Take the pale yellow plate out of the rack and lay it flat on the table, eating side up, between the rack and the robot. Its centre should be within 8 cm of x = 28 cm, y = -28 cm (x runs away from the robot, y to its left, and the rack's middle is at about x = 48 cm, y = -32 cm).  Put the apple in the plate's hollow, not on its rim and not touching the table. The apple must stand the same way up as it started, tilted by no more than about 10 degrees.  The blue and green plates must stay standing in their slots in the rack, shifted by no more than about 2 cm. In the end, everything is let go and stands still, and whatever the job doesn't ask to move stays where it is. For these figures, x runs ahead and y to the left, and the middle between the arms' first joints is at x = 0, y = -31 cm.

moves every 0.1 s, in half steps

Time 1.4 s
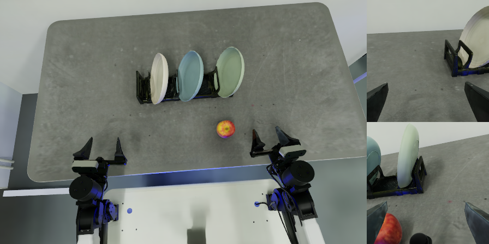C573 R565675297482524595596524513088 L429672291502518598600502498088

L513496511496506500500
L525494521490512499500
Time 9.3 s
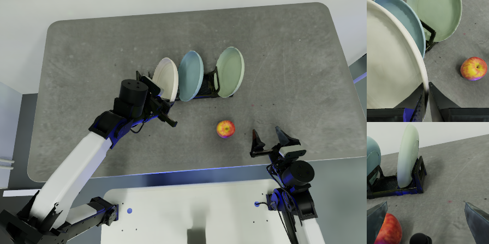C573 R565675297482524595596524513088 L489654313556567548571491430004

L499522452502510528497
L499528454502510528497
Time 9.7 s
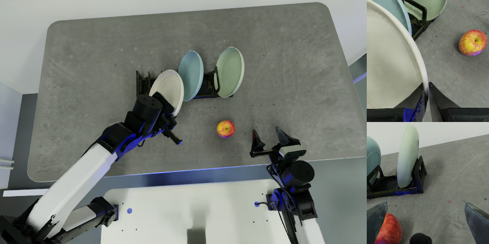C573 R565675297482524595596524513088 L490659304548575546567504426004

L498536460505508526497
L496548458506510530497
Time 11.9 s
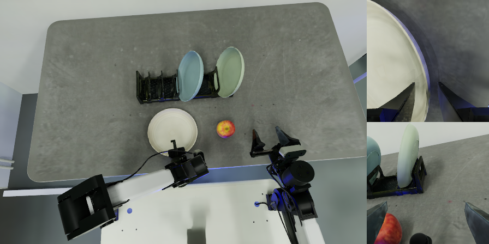C573 R565675297482524595596524513088 L490705281495585552516552416027

L490504497
L490504497500500506500
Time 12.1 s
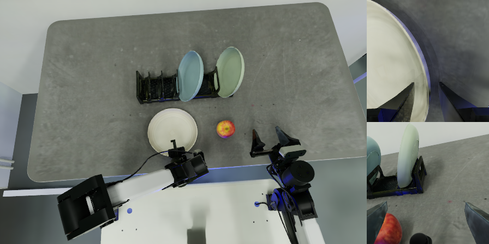C573 R565675297482524595596524513088 L490705281495585552516552416027

L490504495
L490504495
R492504500496496496500 L491476485
R484508497492490492500 L489450475
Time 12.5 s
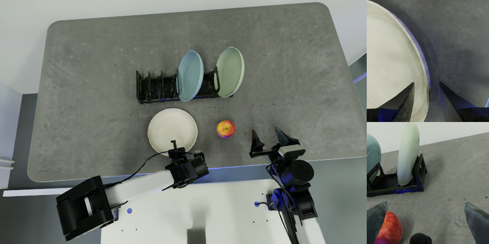C573 R565676297481525595596524513088 L490704281495585552516552416027

R474510497487484485500 L465444480502496498505
R468512496483482483500 L437456486506490492505
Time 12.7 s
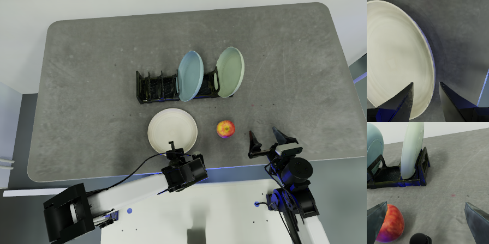C573 R562678297477532592596520517088 L488697279498584554518553417030

R472510496487484485500 L436472492506490494500
R476510497489486485500 L436476496506490494507
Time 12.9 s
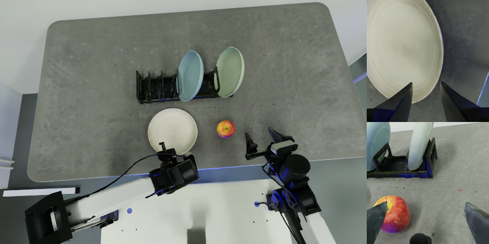C573 R559679296473538589596517522088 L482694278499583556523554419033

R476510497487486483500 L428476500507488490506
R474510497487484483500 L422472502509488486500
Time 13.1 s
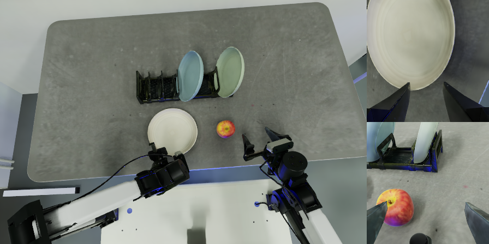C573 R557680295470543585596513527088 L476690279501581558529555422037

R484506499493490490500 L448484501506492494500
R484506499491490489500 L450484501506494494507
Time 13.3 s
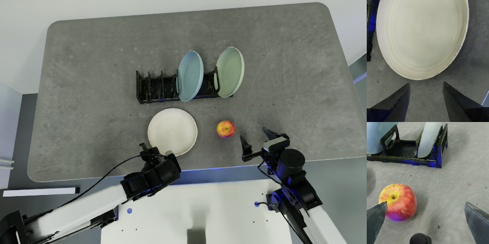C573 R555681295469547583595511530088 L471688279503580560534556424039

R478508499489488487500 L436480500507492490507
R474510497487484483500 L424474500509490486500
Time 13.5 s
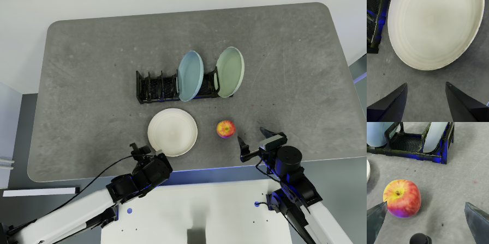C573 R553682295467552579594508534088 L465685280505577564540557428044

R484506499493490490500 L450488497502494494500
R484506499493490490500 L454484499502494494508
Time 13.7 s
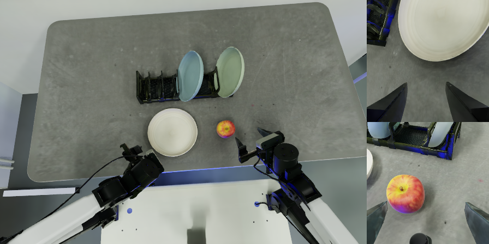C573 R551683294466556576593506537088 L461683280506575566544557431045

R478508499489488487500 L446472505505494490508
R476510497487486485500 L439466509507492488500
